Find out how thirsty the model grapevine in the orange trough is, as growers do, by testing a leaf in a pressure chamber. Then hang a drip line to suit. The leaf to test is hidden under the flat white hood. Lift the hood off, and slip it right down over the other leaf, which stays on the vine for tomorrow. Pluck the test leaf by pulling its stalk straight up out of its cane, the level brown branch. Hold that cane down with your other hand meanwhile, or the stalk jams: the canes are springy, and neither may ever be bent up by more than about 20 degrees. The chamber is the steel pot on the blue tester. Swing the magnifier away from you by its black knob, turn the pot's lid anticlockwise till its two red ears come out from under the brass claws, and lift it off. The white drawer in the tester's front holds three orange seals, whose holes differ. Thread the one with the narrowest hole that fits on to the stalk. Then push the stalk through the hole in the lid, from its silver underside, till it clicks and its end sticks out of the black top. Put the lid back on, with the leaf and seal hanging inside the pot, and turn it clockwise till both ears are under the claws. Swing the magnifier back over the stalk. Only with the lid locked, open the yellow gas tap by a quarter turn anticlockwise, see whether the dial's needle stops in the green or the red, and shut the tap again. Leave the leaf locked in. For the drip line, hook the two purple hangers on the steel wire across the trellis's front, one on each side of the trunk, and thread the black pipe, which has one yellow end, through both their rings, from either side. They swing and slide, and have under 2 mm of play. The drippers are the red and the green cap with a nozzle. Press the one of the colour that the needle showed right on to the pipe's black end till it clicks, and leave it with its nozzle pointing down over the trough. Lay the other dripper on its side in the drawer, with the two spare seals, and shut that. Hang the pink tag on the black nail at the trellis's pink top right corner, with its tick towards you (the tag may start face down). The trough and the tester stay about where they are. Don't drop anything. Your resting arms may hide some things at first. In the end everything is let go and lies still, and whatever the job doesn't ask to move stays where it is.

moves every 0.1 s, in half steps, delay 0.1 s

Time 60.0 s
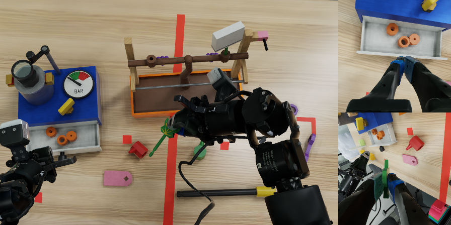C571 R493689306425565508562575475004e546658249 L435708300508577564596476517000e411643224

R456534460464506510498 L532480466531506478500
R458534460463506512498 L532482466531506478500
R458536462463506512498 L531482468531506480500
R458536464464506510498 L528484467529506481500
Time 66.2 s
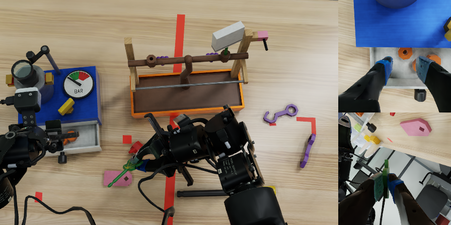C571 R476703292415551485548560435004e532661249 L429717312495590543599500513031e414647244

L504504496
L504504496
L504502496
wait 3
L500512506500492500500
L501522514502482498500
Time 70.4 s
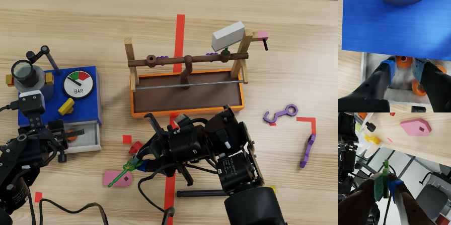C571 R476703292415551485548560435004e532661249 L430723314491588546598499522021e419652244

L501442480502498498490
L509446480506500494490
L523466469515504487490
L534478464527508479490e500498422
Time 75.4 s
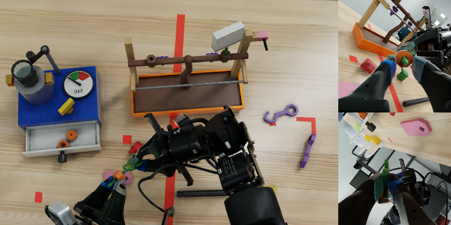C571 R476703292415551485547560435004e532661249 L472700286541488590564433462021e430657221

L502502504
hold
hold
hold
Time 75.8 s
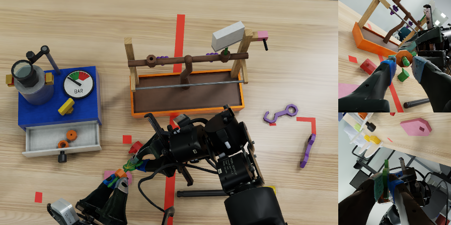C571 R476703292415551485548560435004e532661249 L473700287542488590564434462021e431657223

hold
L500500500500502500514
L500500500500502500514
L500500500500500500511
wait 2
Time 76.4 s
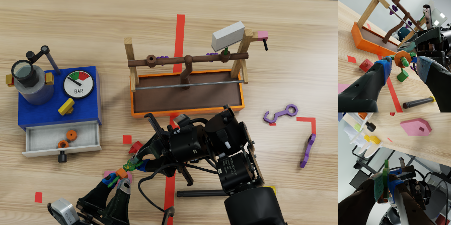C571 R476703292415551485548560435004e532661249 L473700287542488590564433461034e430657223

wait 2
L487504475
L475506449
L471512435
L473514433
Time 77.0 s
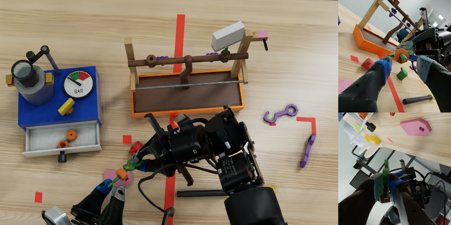C571 R476703292415551485548560435004e532661249 L470700282541486590564434460034e429656221

L468484468490494508475
L464456498485490515475
L465430516487488513487
L482452509492492506500
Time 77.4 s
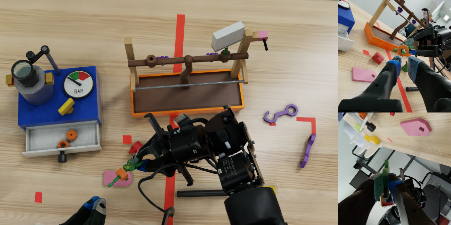C571 R476703292415551485548560435004e532661249 L463696277539497592571437468008e421649216

L482454509492492506500
L471450515485488513500
L467438520487490515500
L471446529487488515500
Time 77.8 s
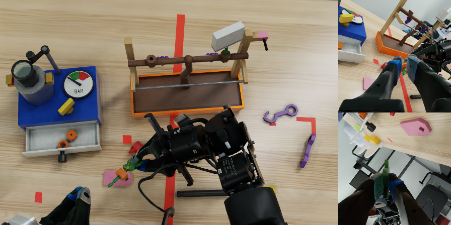C571 R476703292415551485548560435004e532661249 L457687280531508595578441479007e413638213

L468452540483486517500e470452505
L476462533489490513500
L480472541489490511500
L475486553483486515500
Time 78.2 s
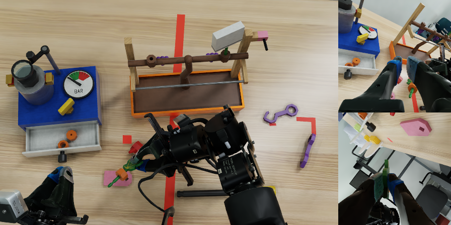C571 R476703292415551485548560435004e532661249 L450679287521521595586450492007e407630215

L481478553491490514500
L483484559491490512500
L479494567487488515500
L481490567491488514500e517542511
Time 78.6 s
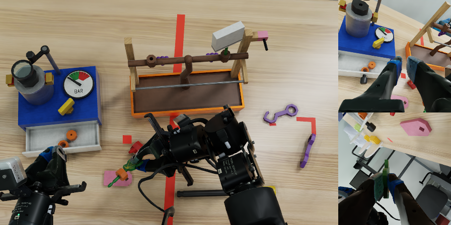C571 R476703292415551485548560435004e532661249 L445679297509535593592460506007e406631219

L481492565491488514500e523548515
L477498567489486515500
L477494567491488514500
L479498565489488515500
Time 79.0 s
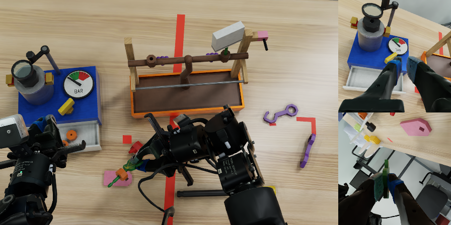C571 R476703292415551485548560435004e532661249 L440679310497544590595473517007e409640224

L477500569487486517500e567580527
L475498565489484513500e570574533
L475500563489484513500
L473500567487486517500
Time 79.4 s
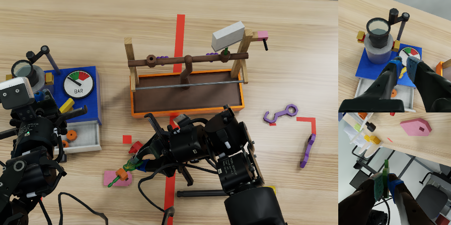C571 R476703292415551485548560435004e532661249 L436680323483552584595487527007e419652232

L479498565487488515500
L483506557490492506500
L480512551496496502500
L485512529e535516516
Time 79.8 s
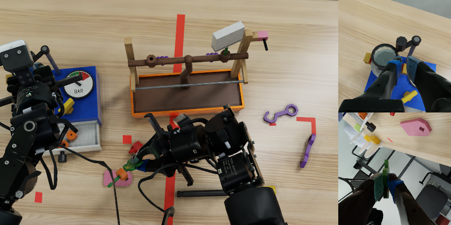C571 R476703292415551485548560435004e532661249 L430680335472556578594498535007e424655244

L485506519498514500500e520512497
L479506517498526498500
L472506507498514502500
L481502511500514502500
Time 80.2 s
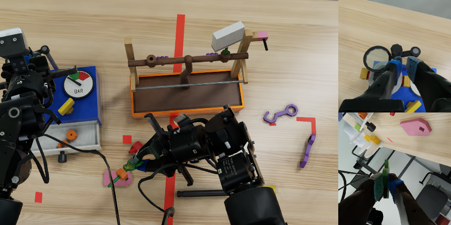C571 R476703292415551485548560435004e532661249 L428681340481556580597499524007e426656246

L495500516500522500500
L495500516500520500500
L491494514502512500500
L495494514502512500500
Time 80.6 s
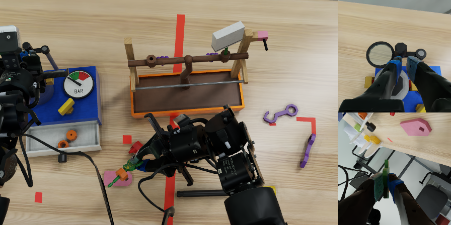C571 R476703292415551485548560435004e532661249 L427682342492557582599499511007e423654247

L499496516502516500500
L501496518502518500500
L501498516500518500500
L499496512500510500500
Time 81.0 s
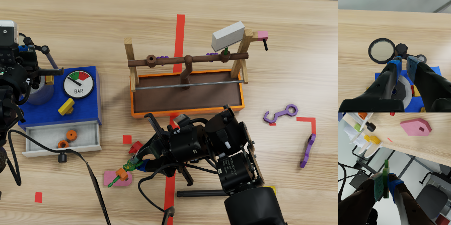C571 R476703292415551485548560435004e532661249 L427682345502557582600499499007e421653249

L498496506
hold
hold
hold
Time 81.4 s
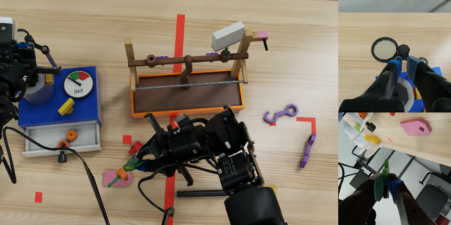C571 R476703292415551485548560435004e532661249 L427682346504557582600499496007e420652250

L502492490
L499488478
L497502472494516502540
L491518470486528505540
L483520473484532507530
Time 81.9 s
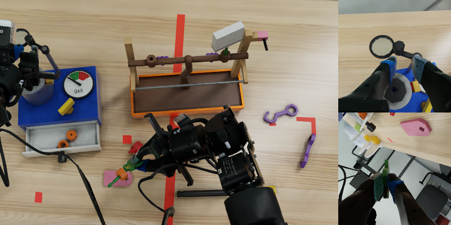C571 R476703292415551485548560435004e532661249 L427680343511558581599499487031e418650248

L483522473484532507511
L483520475484532507500
L485518477486532505500
L485514481488528505500
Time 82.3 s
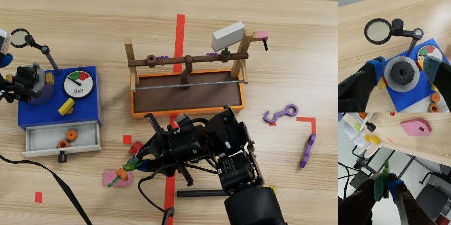C571 R476703292415551485548560435004e532661249 L425684338527567569593501463051e413645248

L485514483488522505500
L489512485490518504500
L494508490494510502500
L494508492496510502500e486478509
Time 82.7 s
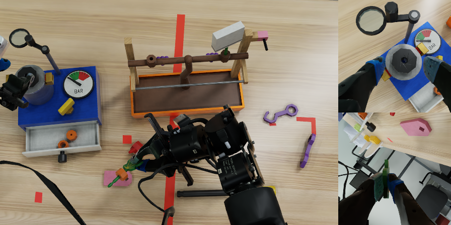C571 R476703292415551485548560435004e532661249 L423686334535572560586500449051e410642250

L494508490494514502500e483472511
L489508487492516504500
L493508488492516502500
L494506494496510502500
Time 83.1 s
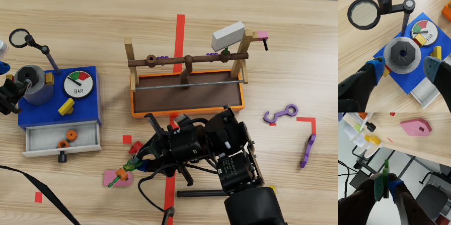C571 R476703292415551485548560435004e532661249 L422688332541575553580499440051e408638252

L492502498
hold
hold
hold
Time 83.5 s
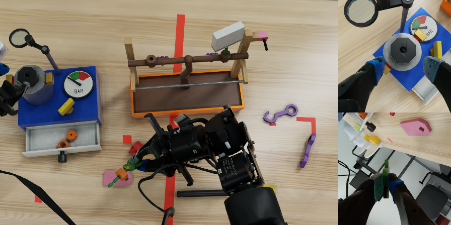C571 R476703292415551485548560435004e532661249 L421689332541576550578499438051e407636254

hold
L508510508
L513520513
L515522513
L510516508
L504512508e501490512
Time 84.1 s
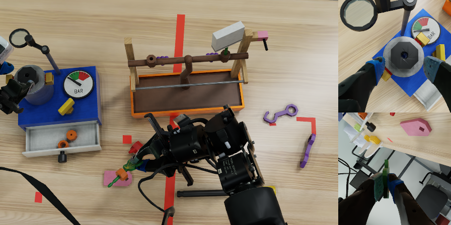C571 R476703292415551485548560435004e532661249 L423691334541576551579499438051e409637256

L504512508e499488514
L504514506
L504512508
L502508504500498500460
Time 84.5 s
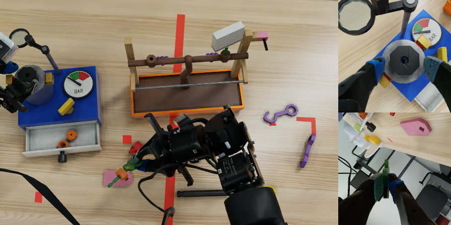C571 R476703292415551485548560435004e532661249 L424693335541576551578499438051e409636258

L504504502500500500460
L498502500498500502463
L498502500498500502463
L500502500500500500463
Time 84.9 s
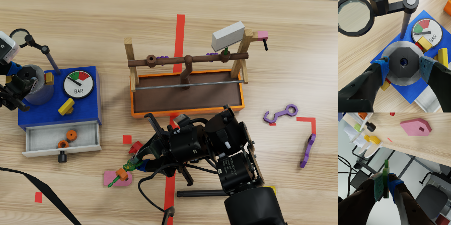C571 R476703292415551485548560435004e532661249 L424694335541576551578499438038e410636258

L496502500500484500490
L494504496498470502490
L494504498500464502490
L496504498500464500490
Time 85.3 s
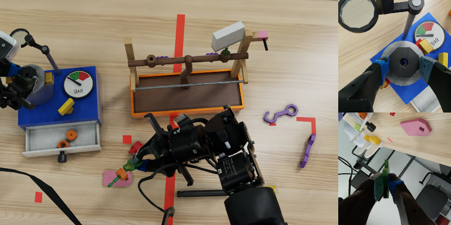C571 R476703292415551485548560435004e532661249 L424694335535576555586498448038e409636256

L498504498500464500490e493498484
L498502498500464502490e495500488
L504502500500466502490
L504504498498466500490
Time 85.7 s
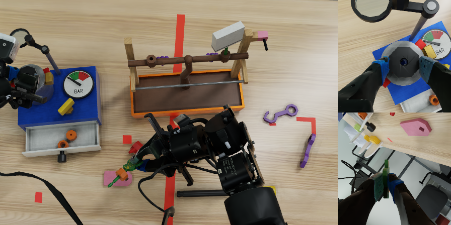C571 R476703292415551485548560435004e532661249 L424694335519576562596499472039e408637253

L500502500500466500490
L500504498500466500490
L500504498500480498490
L502504498
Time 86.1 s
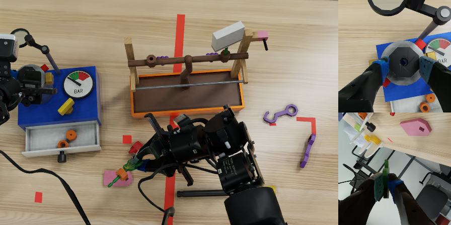C571 R476703292415551485548560435004e532661249 L424694335505576564600499494038e409639252

hold
hold
hold
hold
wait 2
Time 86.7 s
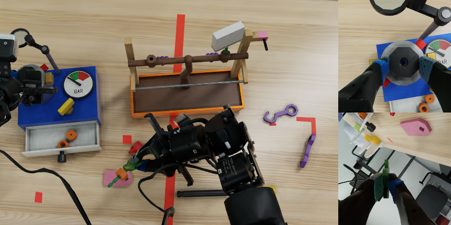C571 R476703292415551485548560435004e532661248 L424694335504576565600499495038e409639252

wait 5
R508496492500510506498 L498474500
R517490483498520510498 L496446502500500502490
R519488477497524512498 L511448485510502494490
R523486483497524512498 L524464467517502483490
R517482483497524514498 L535492440515504477490
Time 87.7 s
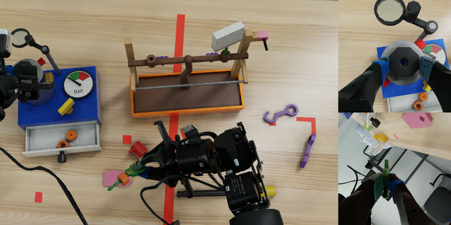C571 R478700289410544495534562430004e533662239 L425687334506573568600494497038e406636249

R515484485499522512498 L543502434515504475490
R510490490498514508498 L532500452511504483490
R506494498500506504498e483500483 L532500452511504483490e500500450
R502496502e484500495 L537494446519502477490e503504438
